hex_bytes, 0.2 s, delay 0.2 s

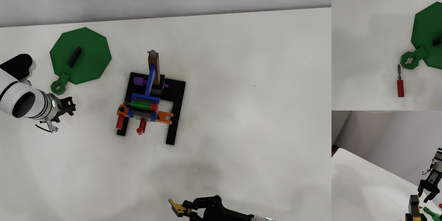R 46 912 58, -93 19 30, 16 -53 84, 12. L -252 968 285, 4 100 9, 89 -7 46, 30. Camera 1038, 0 96 29, 100 0 0

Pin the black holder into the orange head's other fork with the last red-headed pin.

800800800800800800FFF8337D781E85782B7C380D
